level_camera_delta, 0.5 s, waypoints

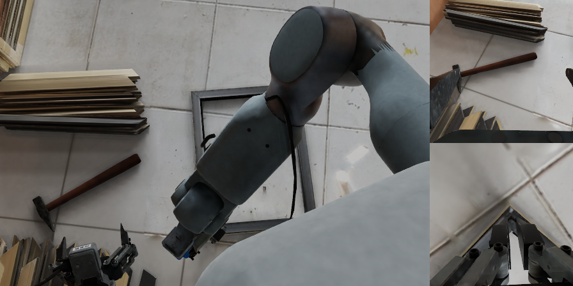R -21 1177 160, 0 100 0, -76 0 65, 9. L -220 969 130, -20 58 79, 97 0 24, 101. Camera 1204, 0 96 29, 100 0 0

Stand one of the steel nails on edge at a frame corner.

R500501498500500500495
